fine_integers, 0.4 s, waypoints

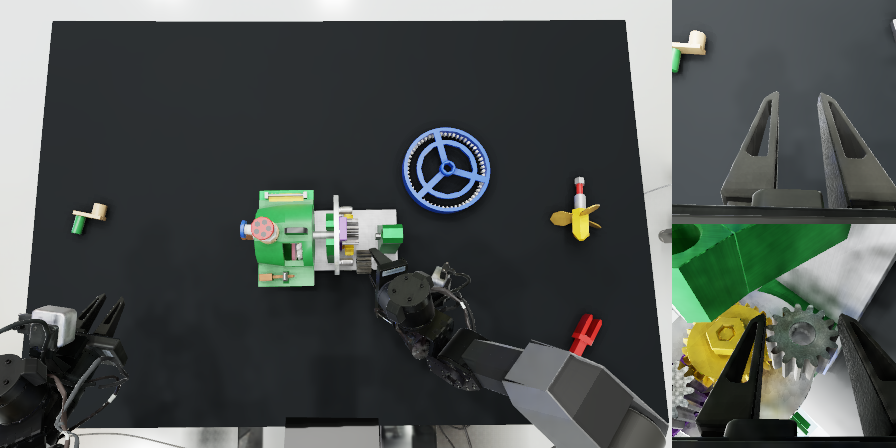R 365 -60 70, 64 35 -69, -73 -2 -69, 42. L 297 340 191, 78 -12 -61, -15 -99 0, 21. Camera 325 3 853, 14 0 -99, 0 -100 0
36508,-5966,7002,-17938,15275,-3680,4174,29720,33961,19051,27526,-2119,13435,2145

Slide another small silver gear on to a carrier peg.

36508,-5566,7002,-17980,15286,-3633,0,29736,34021,19058,27555,-2096,13401,2144
